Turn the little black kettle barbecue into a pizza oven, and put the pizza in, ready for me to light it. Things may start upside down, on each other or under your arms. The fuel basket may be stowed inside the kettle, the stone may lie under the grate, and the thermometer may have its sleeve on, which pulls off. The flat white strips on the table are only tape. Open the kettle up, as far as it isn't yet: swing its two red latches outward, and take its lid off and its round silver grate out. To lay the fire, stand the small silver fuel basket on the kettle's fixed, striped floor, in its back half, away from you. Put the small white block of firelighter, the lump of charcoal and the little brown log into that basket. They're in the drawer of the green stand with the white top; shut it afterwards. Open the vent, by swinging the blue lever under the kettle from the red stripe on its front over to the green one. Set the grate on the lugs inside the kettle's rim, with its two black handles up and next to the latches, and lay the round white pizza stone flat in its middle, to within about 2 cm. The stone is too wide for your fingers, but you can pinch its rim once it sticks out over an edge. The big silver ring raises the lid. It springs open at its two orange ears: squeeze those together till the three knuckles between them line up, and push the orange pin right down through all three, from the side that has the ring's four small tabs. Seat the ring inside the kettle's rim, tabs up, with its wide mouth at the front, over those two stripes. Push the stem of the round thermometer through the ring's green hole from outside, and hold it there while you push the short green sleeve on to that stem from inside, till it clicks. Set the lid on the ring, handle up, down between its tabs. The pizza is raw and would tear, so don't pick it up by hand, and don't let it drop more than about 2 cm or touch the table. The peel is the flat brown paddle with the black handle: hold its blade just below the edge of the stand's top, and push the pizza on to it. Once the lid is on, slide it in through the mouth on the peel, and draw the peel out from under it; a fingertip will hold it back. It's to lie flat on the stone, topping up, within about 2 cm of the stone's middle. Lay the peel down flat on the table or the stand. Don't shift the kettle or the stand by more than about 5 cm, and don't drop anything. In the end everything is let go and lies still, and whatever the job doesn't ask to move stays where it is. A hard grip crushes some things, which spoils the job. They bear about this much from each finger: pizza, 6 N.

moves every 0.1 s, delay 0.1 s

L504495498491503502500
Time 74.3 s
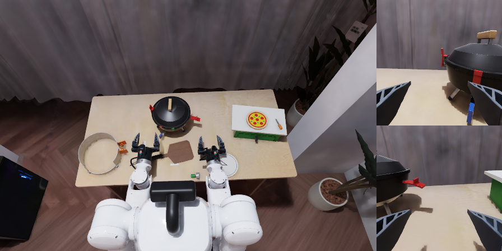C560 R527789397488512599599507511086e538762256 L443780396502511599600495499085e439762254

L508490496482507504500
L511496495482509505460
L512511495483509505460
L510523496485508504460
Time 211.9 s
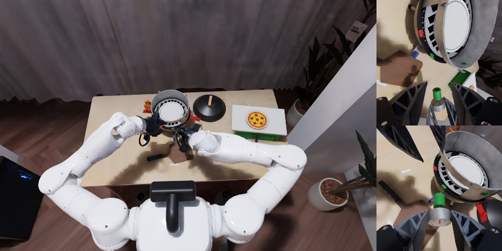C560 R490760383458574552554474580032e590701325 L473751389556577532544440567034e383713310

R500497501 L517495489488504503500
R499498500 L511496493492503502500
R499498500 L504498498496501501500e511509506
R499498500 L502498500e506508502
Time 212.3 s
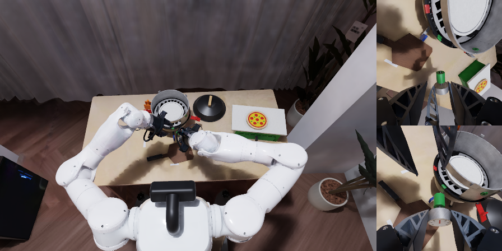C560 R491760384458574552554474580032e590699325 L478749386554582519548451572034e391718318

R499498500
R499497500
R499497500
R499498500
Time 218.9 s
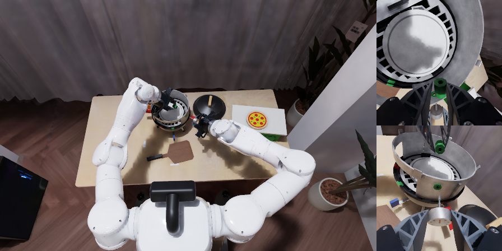C560 R507764408444560557554474580032e596700318 L481754425548584524549451572018e421717337

R499502498 L502502503
R499502498
hold
hold
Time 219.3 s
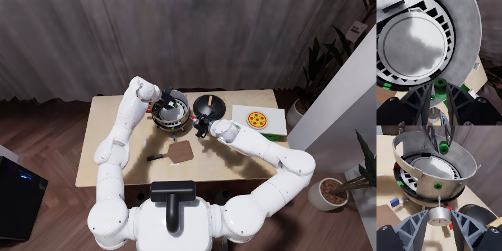C560 R506764407444560557553474580032e596700319 L481754425548584524549451572018e423716338

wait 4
R497499502
R494499503501499501490
R495499503
R496499504501499501490
R495499505501499502490
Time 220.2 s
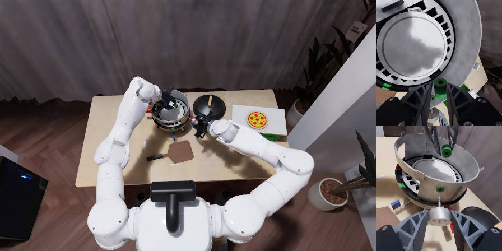C560 R504764408442559557553474581032e595700319 L481754425548584525549451572018e423716338

R496499504
R499499502
R499499502
hold
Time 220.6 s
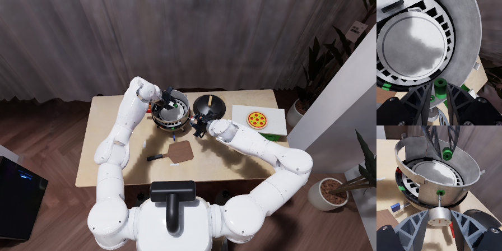C560 R503764409441558557553474581032e595700320 L481754425548584525549451572018e423716338

hold
R501499501
R501499501
hold
hold
hold
R500499502
R499499503
R499499502
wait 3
R498499502
R496499503
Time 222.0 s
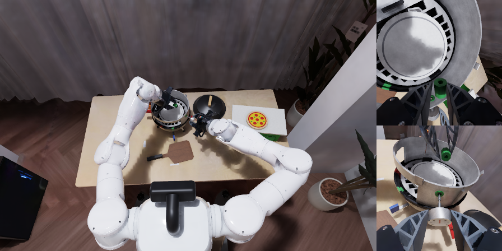C560 R503764410441558557553474581032e594701321 L481754425548584525549451572018e423716338

R494499504
R495500504
R495499504501500501490
R495499504
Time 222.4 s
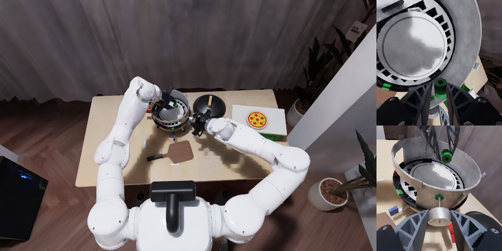C560 R501764411441558557553474581032e593701322 L481754425548584525549451572018e423716338

R496499503
R498499501
hold
hold
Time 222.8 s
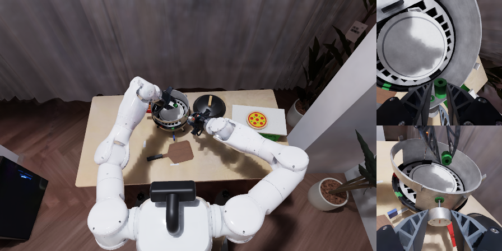C560 R500764411441557557553474581032e592701323 L481754425548584525549451572018e423716338

R495499503 L499509500
R492499506 L499517500
R493499505 L498516499
R495499504 L499513499499500501490
R495499504 L499511500
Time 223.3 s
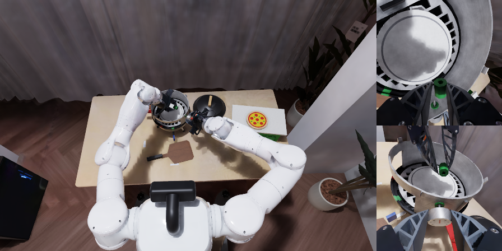C560 R498764413441557557553474581032e591702325 L481759425548584524549451572018e423718337

R494499504 L499512500
R495499504 L499510500
R497499503 L500506500
R499499501 L502504498
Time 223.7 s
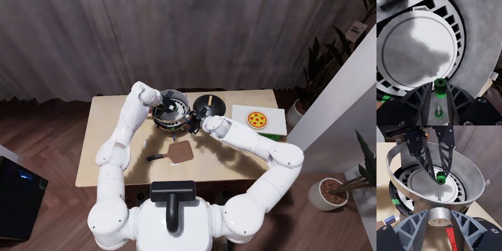C560 R496764414441557557553474581032e589702326 L481763425547585524549452573018e423719337

L504504497e495499499
L505504496e495500499
L503503497
L502500498
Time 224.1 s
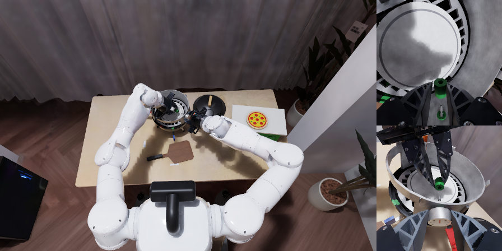C560 R496764414441557557553474581032e589702326 L483765424548585524549452572018e422719336

L500501499
hold
hold
L501499498501499501490
L503498497
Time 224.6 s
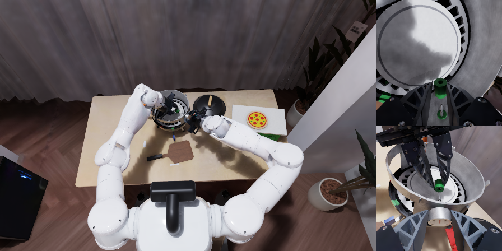C560 R496764414441557557553474581032e589702326 L484765423547585525549452573018e422720336

L505498496501500502490
L504498496
L505497495501500502490
L504498496
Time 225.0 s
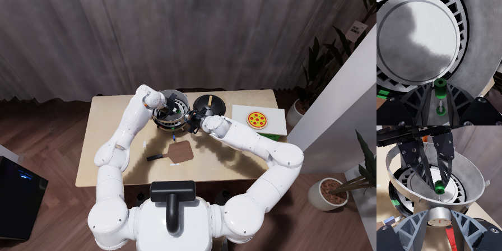C560 R496764414441557557553474581032e589702326 L486764422545585526550452572018e422720336

L501499497
hold
hold
hold
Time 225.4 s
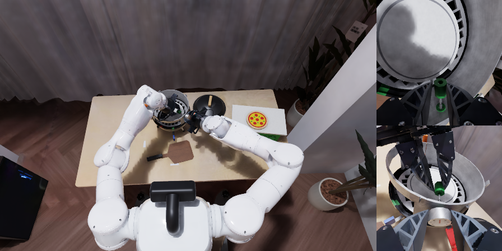C560 R496764414441557557553474581032e589702326 L486764421544586526550452572018e421721335

hold
L502500498
L504500497
L505500496
L506501496
L506501496
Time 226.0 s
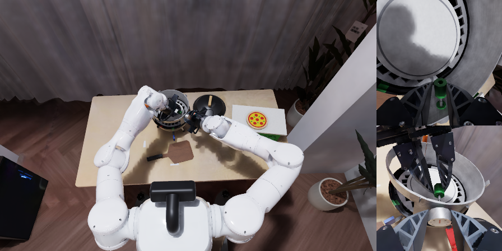C560 R496764414441557557553474581032e589702326 L487764420544586526550452572018e421721335

L506500496
L504500497e498496501
L502500498e497496501
hold
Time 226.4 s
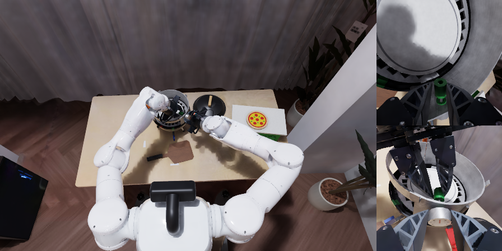C560 R496764414441557557553474581032e589702326 L489764419544586526550452572018e421721335

hold
hold
L503500499
L505500497
L507500496
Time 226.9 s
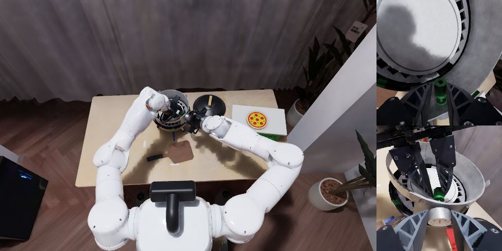C560 R496764414441557557553474581032e589702326 L489764419544586526550452572018e421721335

L507501495500501501490
L508501494
L508501494
L505501496
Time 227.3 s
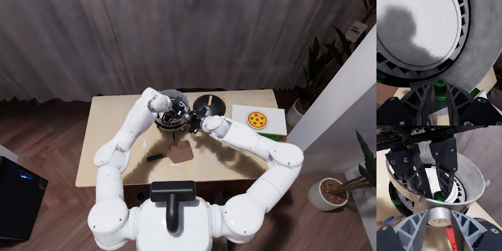C560 R496764414441557557553474581032e589702326 L491764417543586527550452572018e421721335

L504501497
L502501498
L502501498
L502501499
L502501499
L502501499
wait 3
R499499501500500500514 L501500499500500500514
R499499501500500500511 L501500499500500500510
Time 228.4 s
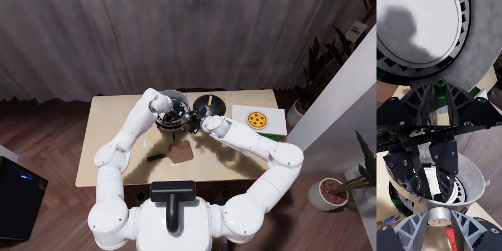C560 R496763414441557557553474581037e589702326 L492764417544586526551453572023e421721335

R499500500500500500509 L501500499500500500508
R502505498 L498499501
R502505498 L498499501
R502505498 L498500501
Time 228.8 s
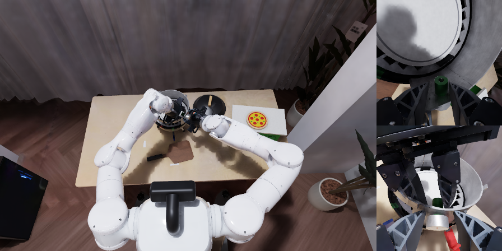C560 R495762415440556558553474581041e591701325 L493764416544586526551453572027e420721335

R514489486 L490479497
R526472475498502500500 L481459492
R525474490497513501500 L473446491
R517485506495523502500 L469449489
R517505521495525503500 L458477484
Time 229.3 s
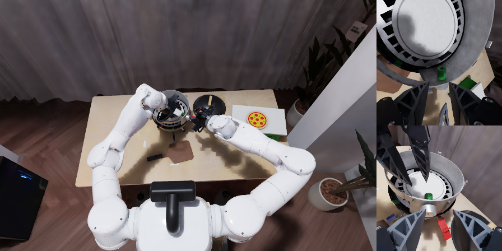C560 R505752413451557566568478570041e594699321 L484748411543587525551454572027e412719332

R522518531496525504500 L449502479
R529532540496526504500 L445527475
R531536544497526505500 L450533477
R532542545498526505500 L457541479
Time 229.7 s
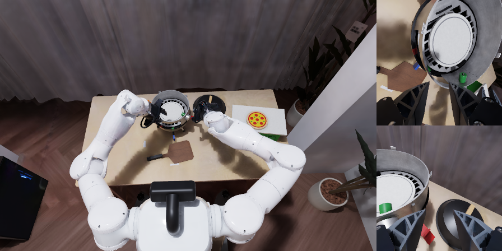C560 R516761432477556579592486537041e585707328 L463756400544586526551452572027e396722320

R533545544499526505500e468533517 L461546482
R529548538501526506500e464536515 L473544486
R528549533502527507500 L481540491
R519543521502522506500 L490527496
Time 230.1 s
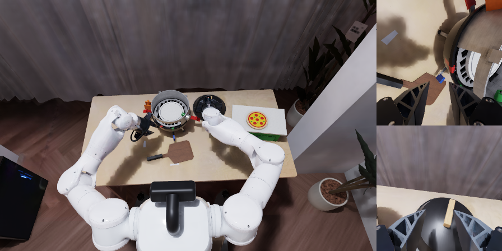C560 R527776448502552586600496500041e572717334 L454773395544586526551452572027e389726310

R513534512502519504500 L492519498
R508525504501513503500 L496507501
R504519501500507502500 L496502501
R504512499499503500500 L497499502
